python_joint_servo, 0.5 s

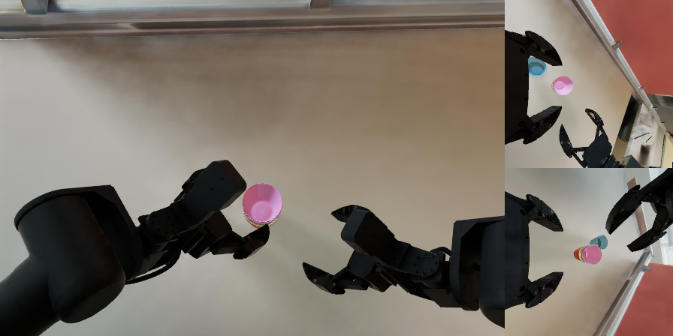R joints -50 -65 102 -128 -56 22 -20, 273 -83 155, 35 54 -77, 84 -54 0, 98. L joints -10 45 -35 -138 46 68 7, 328 46 228, 37 -52 -77, -81 -59 0, 98. Camera 161 40 971, 29 -1 -96, -3 -100 0
right.servo_j([-0.880, -1.137, 1.773, -2.240, -0.969, 0.386, -0.341])
right.gripper.move(0.098)
left.servo_j([-0.171, 0.781, -0.616, -2.412, 0.807, 1.186, 0.123])
left.gripper.move(0.098)

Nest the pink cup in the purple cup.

finish()
